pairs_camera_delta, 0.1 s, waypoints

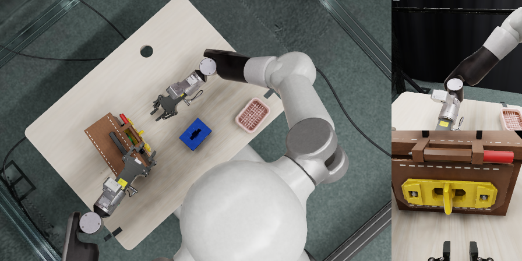R -139 -56 1365, -74 62 24, -63 -77 4, 23. L -147 63 1141, 55 -77 33, 82 57 -6, 36. Camera 1421, 0 -6 -100

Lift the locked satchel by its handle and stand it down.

R: position x=+1 y=+0 z=+1 rotation rx=+0.0 ry=+0.1 rz=+0.0 grip=+1 | L: position x=-5 y=-4 z=-7 rotation rx=+0.6 ry=-4.2 rz=+3.9 grip=-1
